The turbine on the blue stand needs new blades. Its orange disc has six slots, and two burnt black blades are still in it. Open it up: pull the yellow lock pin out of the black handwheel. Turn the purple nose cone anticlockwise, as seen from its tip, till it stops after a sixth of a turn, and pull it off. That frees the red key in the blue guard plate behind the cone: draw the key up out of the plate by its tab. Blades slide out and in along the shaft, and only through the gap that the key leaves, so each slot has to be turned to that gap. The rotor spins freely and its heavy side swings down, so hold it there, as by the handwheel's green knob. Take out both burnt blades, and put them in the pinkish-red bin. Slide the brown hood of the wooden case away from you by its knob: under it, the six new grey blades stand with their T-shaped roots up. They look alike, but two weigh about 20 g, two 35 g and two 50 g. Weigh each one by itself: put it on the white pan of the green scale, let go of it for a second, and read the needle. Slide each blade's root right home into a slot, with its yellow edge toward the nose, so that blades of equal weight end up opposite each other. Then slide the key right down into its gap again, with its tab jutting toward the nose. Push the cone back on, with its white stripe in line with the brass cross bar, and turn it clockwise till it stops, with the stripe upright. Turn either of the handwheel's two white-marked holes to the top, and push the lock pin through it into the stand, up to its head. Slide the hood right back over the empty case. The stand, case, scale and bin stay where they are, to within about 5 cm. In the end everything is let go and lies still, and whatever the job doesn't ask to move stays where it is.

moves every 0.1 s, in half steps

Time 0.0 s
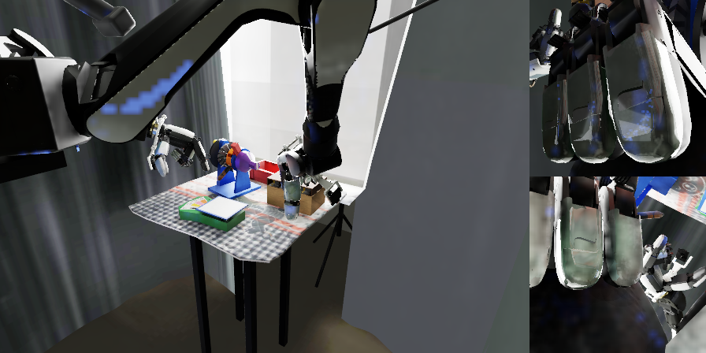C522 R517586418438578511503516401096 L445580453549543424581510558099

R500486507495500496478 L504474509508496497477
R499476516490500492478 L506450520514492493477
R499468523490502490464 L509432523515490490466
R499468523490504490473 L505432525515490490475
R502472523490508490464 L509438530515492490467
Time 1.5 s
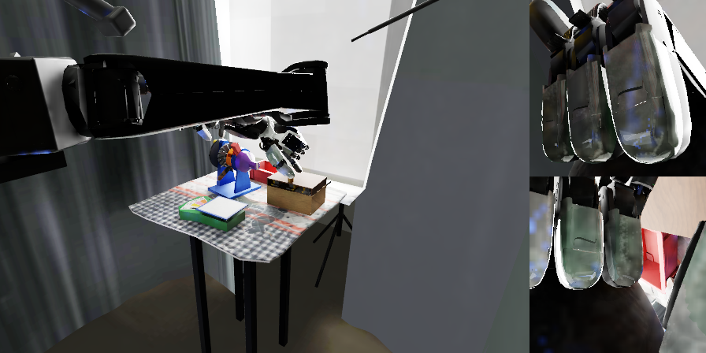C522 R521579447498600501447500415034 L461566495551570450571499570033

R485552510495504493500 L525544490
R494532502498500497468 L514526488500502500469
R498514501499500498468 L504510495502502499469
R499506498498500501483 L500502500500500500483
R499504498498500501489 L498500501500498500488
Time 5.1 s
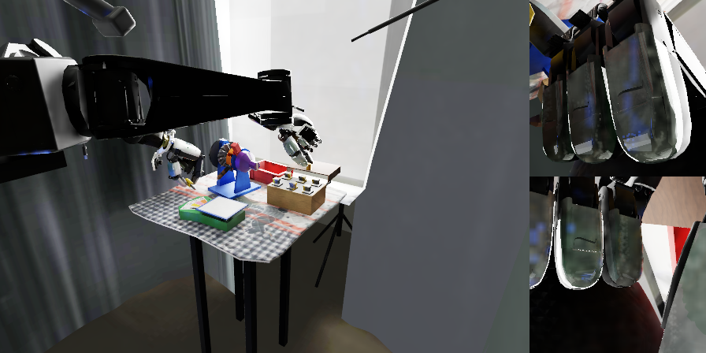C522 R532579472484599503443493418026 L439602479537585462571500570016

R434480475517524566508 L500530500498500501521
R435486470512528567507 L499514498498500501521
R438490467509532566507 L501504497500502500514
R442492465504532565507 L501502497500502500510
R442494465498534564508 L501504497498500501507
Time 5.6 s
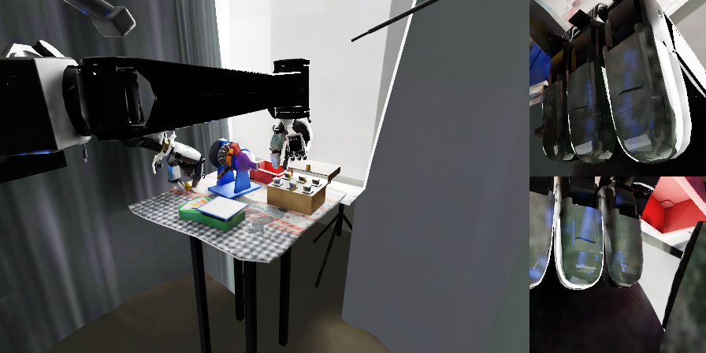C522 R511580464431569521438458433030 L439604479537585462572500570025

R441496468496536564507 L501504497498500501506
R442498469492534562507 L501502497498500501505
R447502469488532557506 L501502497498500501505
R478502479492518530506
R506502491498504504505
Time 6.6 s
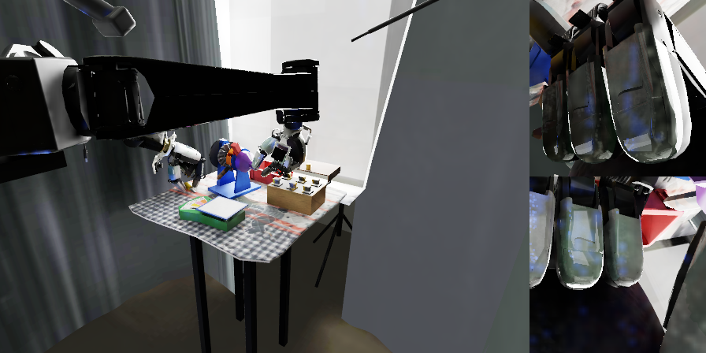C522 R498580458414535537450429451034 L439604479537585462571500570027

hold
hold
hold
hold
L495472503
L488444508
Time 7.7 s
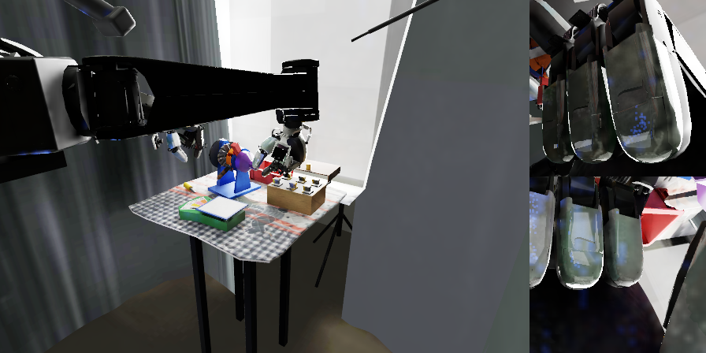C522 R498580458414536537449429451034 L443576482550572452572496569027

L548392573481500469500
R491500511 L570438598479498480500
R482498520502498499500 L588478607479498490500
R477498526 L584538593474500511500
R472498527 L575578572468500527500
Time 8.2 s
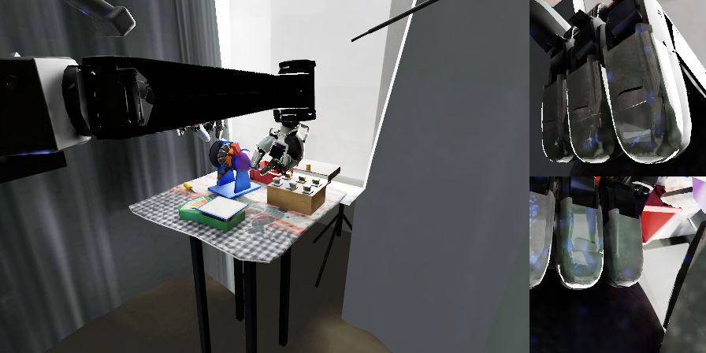C522 R496579461414536537449430451034 L459569501555556438572506569027

R481500518 L557578543478498528500
R491500508 L551562521485496520500
R497500502500500500464 L543532495494498509500
R501500502500500500464 L536510482
R501500502500500500479 L519498489502498499471
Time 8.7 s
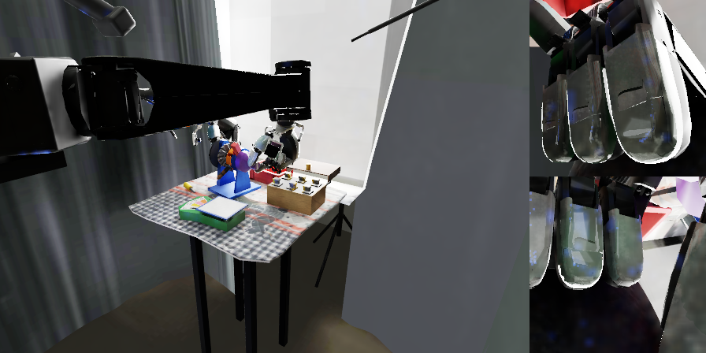C522 R493579462414536536450429450023 L470579501548555431571523567023

R501502502500500500482 L506496501503498498471
R501500502500500500482 L497496509503498498484
R503500501500500500482 L497496509503498498489
L498496511502496499489
L498496511502496499489
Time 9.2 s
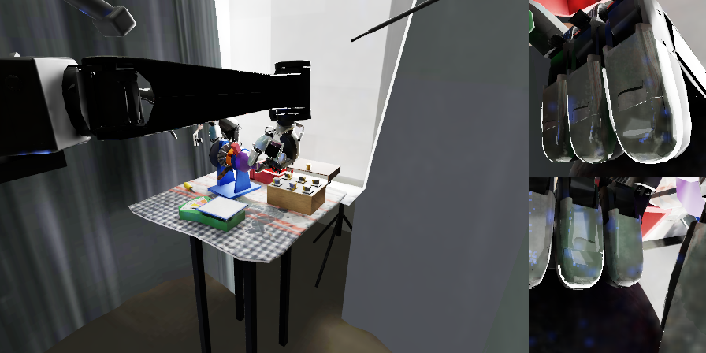C522 R493579462414536536450429450023 L470579500548555431571522567015

L497496509
L497498509
L497498507
L499498506
L499500506
L499500506
L499500506
L499500506
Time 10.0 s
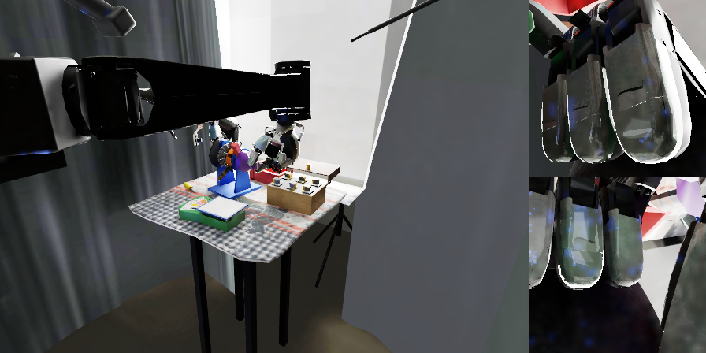C522 R493579462414536536450429450023 L470579500548555432571522567015

L498500504
L498500504
L499500503
hold
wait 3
R500502500517500483490
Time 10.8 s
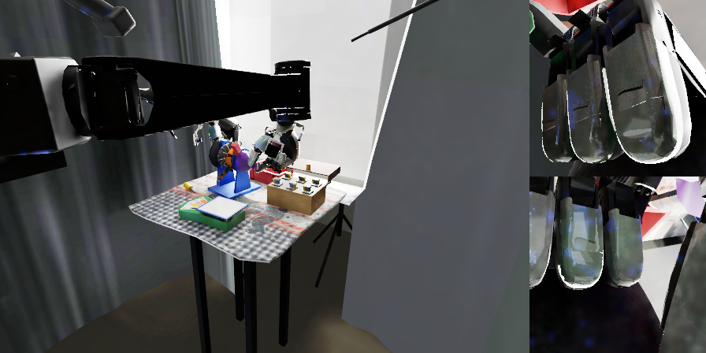C522 R493579463415537537448431450023 L470579500548555432570522567015

R502502499535500466490
R501502494544494458490
R498502487542494456490
R497504485541494457490 L499500496
R496504483540494455490 L499502496
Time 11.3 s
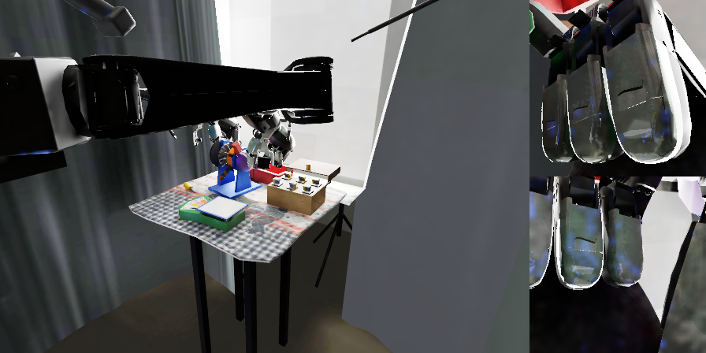C522 R494579464430547554431476432023 L470579501550555433570521568015

R494504485538494457490 L499500496
R491506484536496458490 L499500496
R491508484536498458490
R497508485536500458490 L499502496
R502508479515500480490
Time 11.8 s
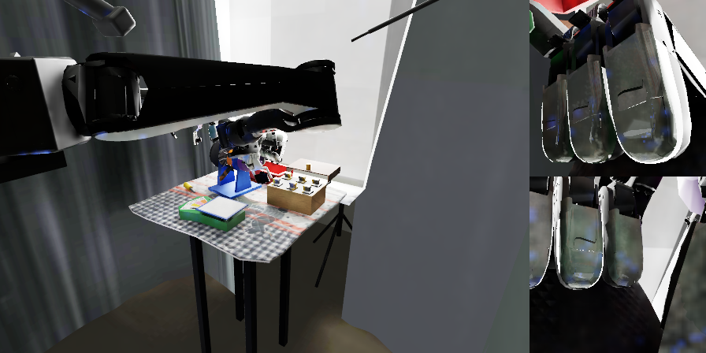C522 R495579463447548570431524432023 L470579501549555433570521568015

R505510475496500501490
R513502476495500506490
R519498475
R526484470494496487490
R528474466486490473490
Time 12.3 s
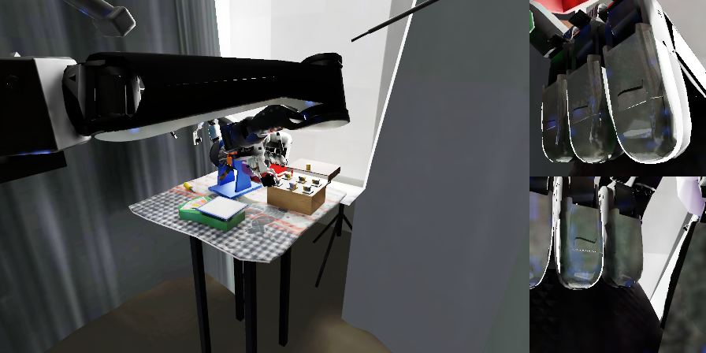C522 R500579457449556565435524428023 L470579501549555433570521568015

R523456462481482455490
R522444458475474439490
R522462448473472433490
R524484440473470436490
R527506430470472436490 L498518497
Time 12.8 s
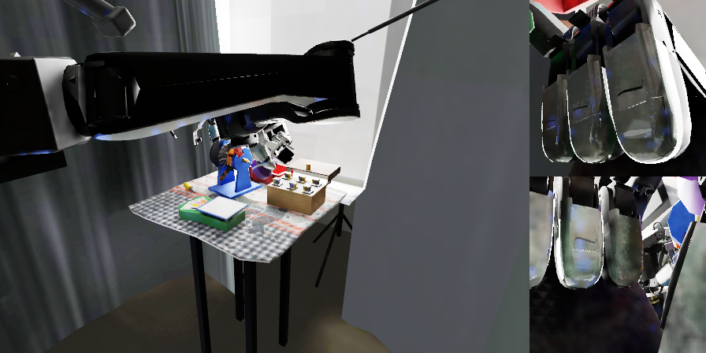C522 R507571445480590539471533410023 L470579501549555433570521568015

R532516427469472434490 L493536493
R529530433469472434490 L484544484
R526544439469472434490 L476542480
R518564449468472432490 L473530475
R514576456468474432490 L473520475
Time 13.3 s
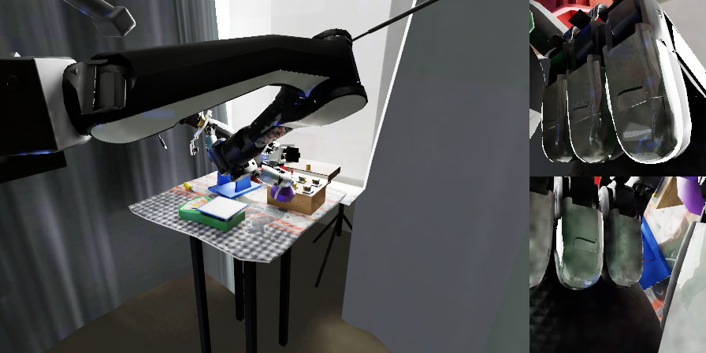C522 R516579431534593515511512401023 L467588498549556433570521568015

R504574471475482454490 L476510480
R499568481485490474490 L481504486
R498554494495496489490 L485500493
R499550496 L487498495
R499530498500500500524 L492498498
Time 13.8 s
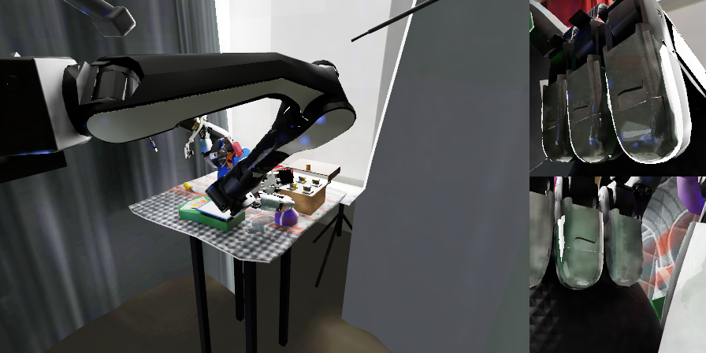C522 R516593429549587510519500402023 L463589494548555432571522568015

R500510500500500500524 L497498502
R499504498498502501517 L499498503
R498504497498502501511 L501498504
R498504497498500501508 L501498504
R499502498500500500506 L501498504
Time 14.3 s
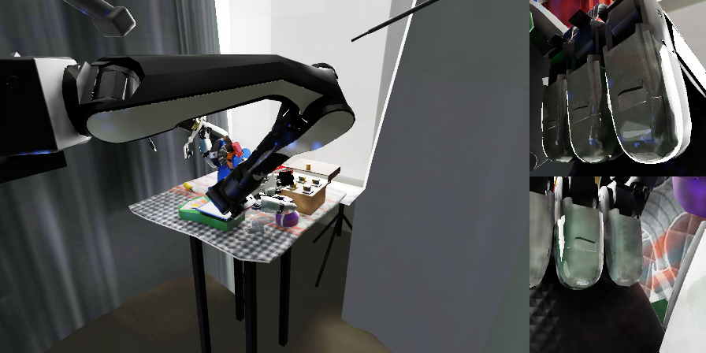C522 R517593429549586510519500402035 L463589494548555432571522567015

R499500498500500500505
R499500498500500500505
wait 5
R492472498
R483444500
R469440519514500527500
R465450534526500555500
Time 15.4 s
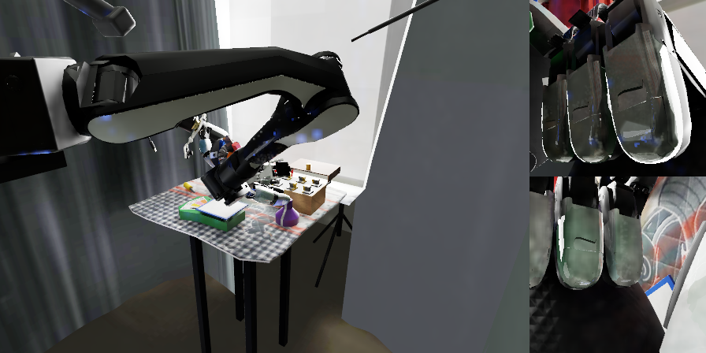C522 R513587429542590512518504402036 L463589494548555432571522567015

R466458543530498564500
R473458545531498566500
R476460546534498567496
R479462546533500565500
R479468546531500566500
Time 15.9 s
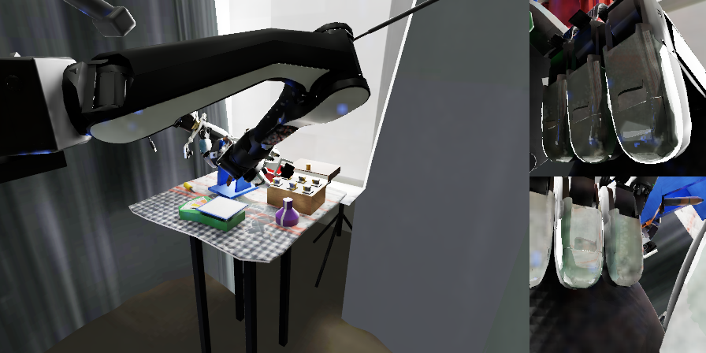C522 R500579442474587541502543410036 L463589494548555432571522567015

R477472548532500568500
R477472548531500566500
R476472550532500568500
R474476550532500568500
R471478549532502568500
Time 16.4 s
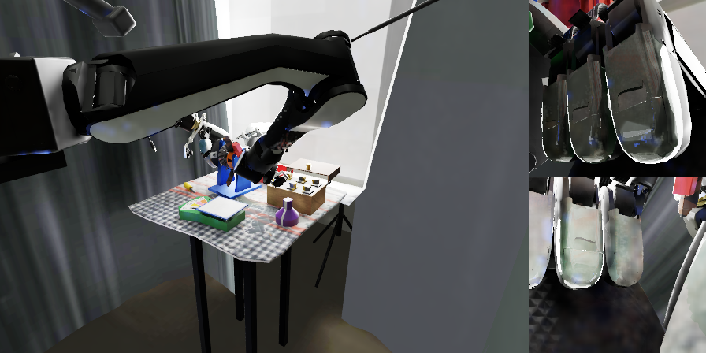C522 R492571454430540560468558425036 L463589494548555432571522567015

R466478550533502569494
R462478553533500569494
R461486549527498557495
R463490545521498544500
R462496541512500524500
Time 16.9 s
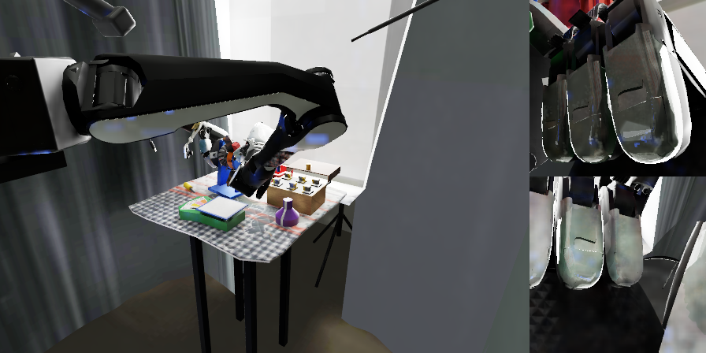C522 R484566464423487563441550437031 L463589494548555432571522567015

R463502538503500508500
R473498524501498502471
R487498509501498502471
R498500501500500500485
R501500502500500500490
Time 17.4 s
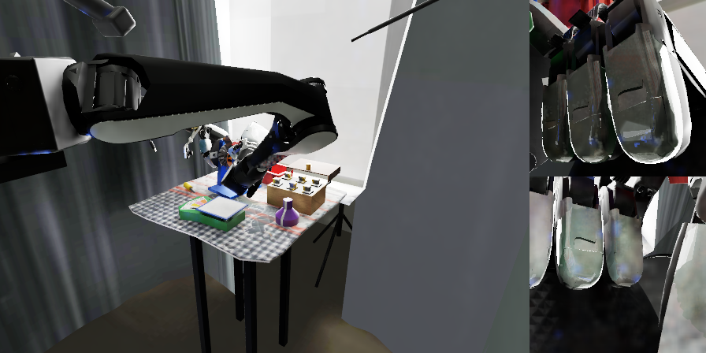C522 R479566468423484562440550438014 L463589494548555432571522567015

R500500500500500500490
R501500502500500500490
hold
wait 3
R497486495
R492474488499502498490
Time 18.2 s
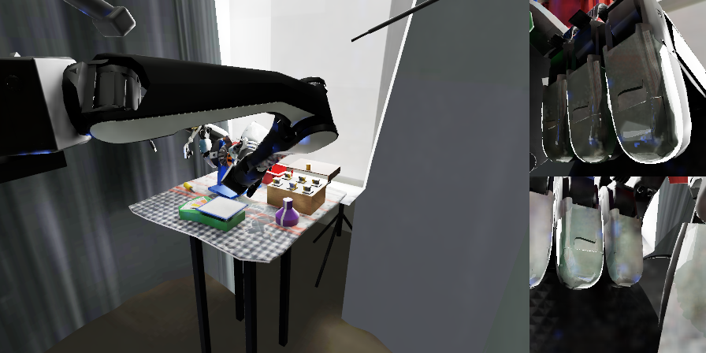C522 R479566468423486562440550437014 L463589494548555432571522567015

R487464485
R485460481
R497470475486498483490
R508482470467500467490
R524482457461496454490
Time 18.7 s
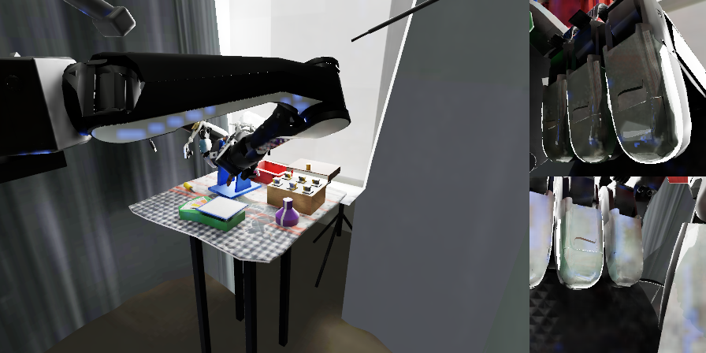C522 R480562463423510564448549430014 L463589494548555432571522567015

R528482446458492446490
R530496448459484444490
R523506455461478444490
R512530472464468445490
R496546488465462449490
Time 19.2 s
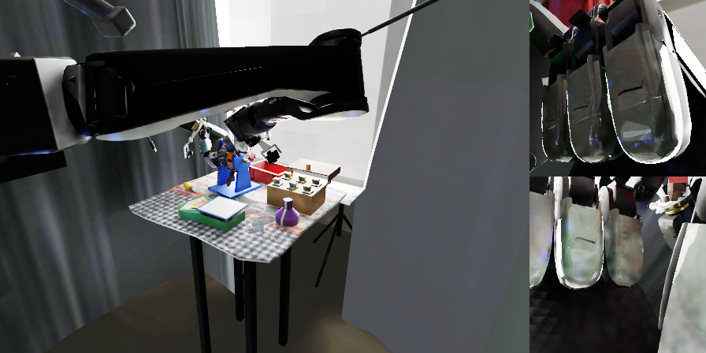C522 R487566453437568538487539409014 L463589494548555432571522567015

R491558494466454451490
R491562497469450456490
R493564497475444457490
R492564498478440462490
R495568496484434463490
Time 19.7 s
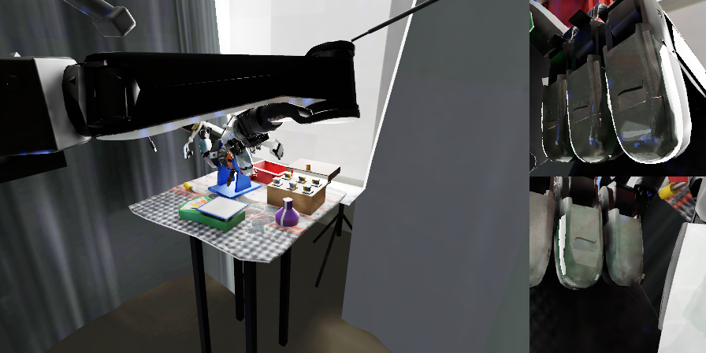C522 R487581452465594496542512410014 L463589494548555432571522567015

R498574494489432466490
R495576493498432477490
R496580491502430482490
R499570491502454492490
R499558496499478498490
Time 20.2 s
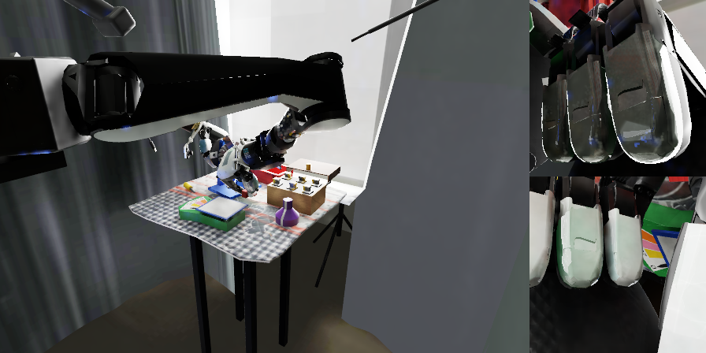C522 R488597451491599486582500443014 L463589494548555432571522567015

R498550497498494501490
R494546499
R493530497498500501522
R493512497498498501522
R495508496498500501516
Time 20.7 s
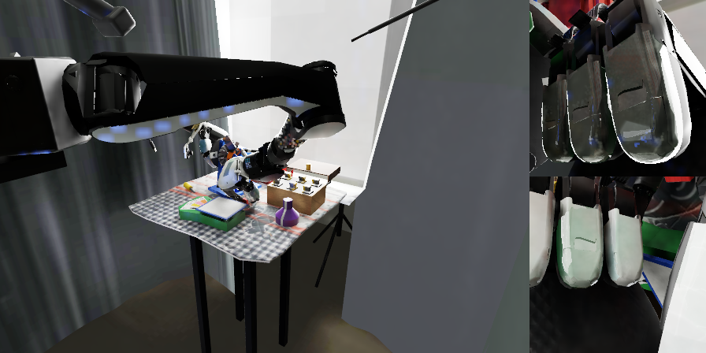C522 R488604451490599486583500444021 L463589494548555432571522567015

R497502499500500500511
R497502499500500500507
R499502498499498498506
R499502498499500498505
R499502498500500500505
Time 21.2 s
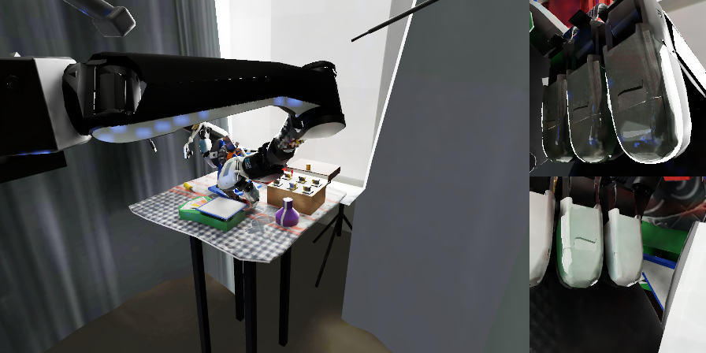C522 R487604451490599486583500444026 L463589494548555432571522567015

R500502500500500500505
hold
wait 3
R502470503
R505440507
R502422510506514523500
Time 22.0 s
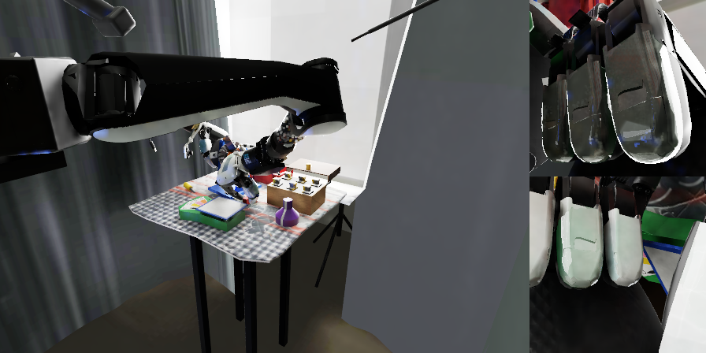C522 R486598451488598485582502443026 L463589494548555432571522567015

R505418511511528544500
R508426504509538559500
R509430503510540564500
R507430503508542568500
R504430502509542569500
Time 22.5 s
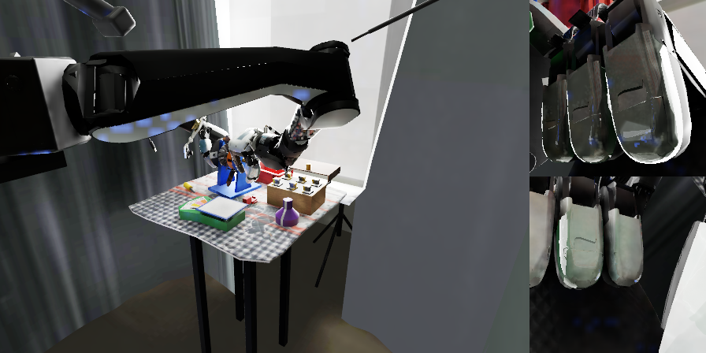C522 R487581454437578505547543422026 L463589494548555432571522567015

R499428503512540570500
R495430503511540568500
R490436510511540568500
R485444517512540570500
R477464533512538570500
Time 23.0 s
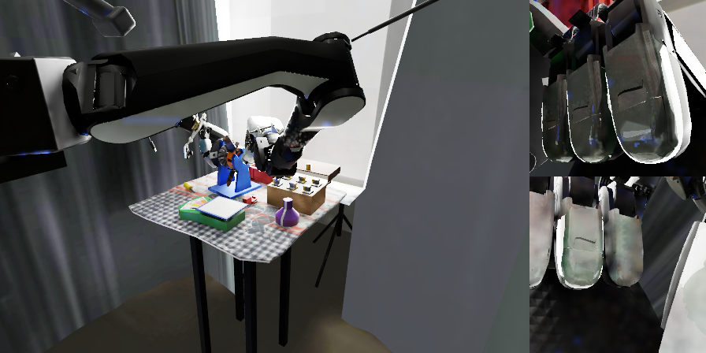C522 R487566457413529540484560422026 L463589494548555432571522567015

R465480548513538571500
R457492557513536569500
R452496557512536567500
R453498547507520539500
R455496536505504514500
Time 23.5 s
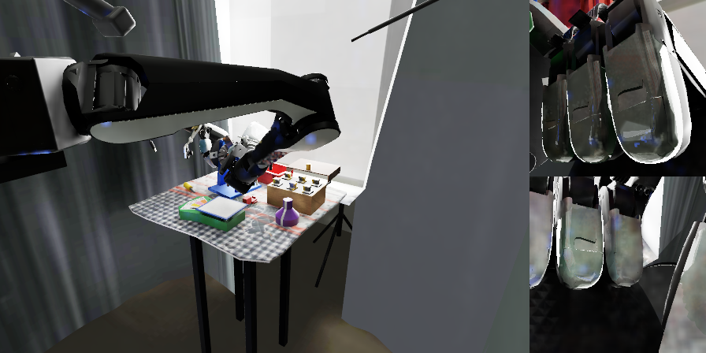C522 R479566469423486562439546435026 L463589494548555432571522567015

R463492531
R476492531
R488492521503502501472
R495492511501502502472
R501494504500502500485
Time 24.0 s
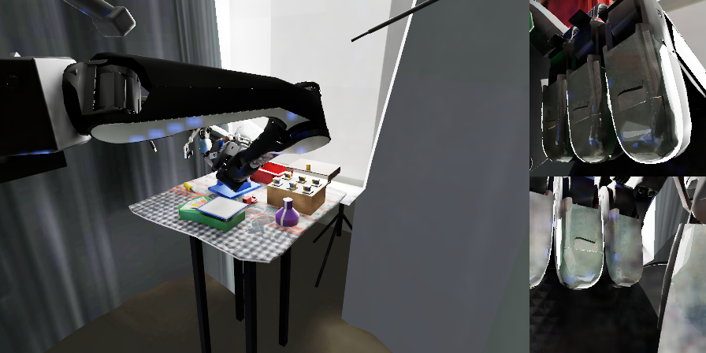C522 R474566473423485562439547436010 L463589494548555432570521568015

R504494502500502500494
R504494502503502501494
R507492503503502501494
R504494502
R504496502
R501496502
R501496502
R503496501
hold
R505498497
R509500492
R510500490
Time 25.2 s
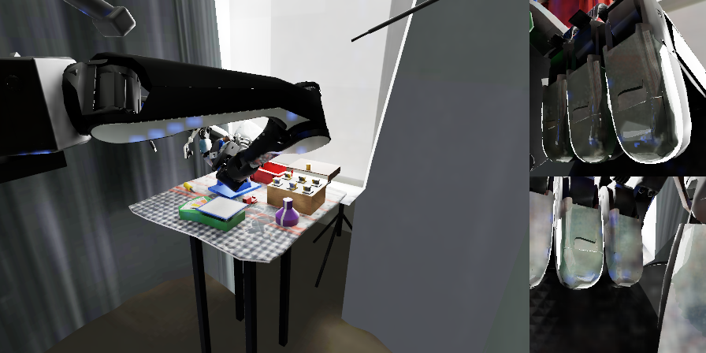C522 R475566473423485562439546436010 L463589494548555432571522568015

R515500487
R517500486
R514500488
R512500489
R514500488
